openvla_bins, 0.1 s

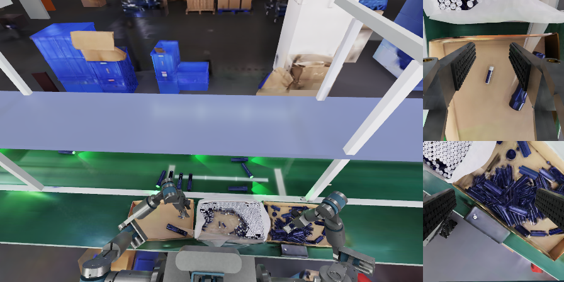R 425 448 1050, -4 50 86, 83 -47 31, 92. L -146 441 1200, 19 66 72, -4 74 -67, 42. Camera 1302, -1 -67 -74

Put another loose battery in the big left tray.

128 128 128 128 128 128 253 128 128 128 128 128 128 121
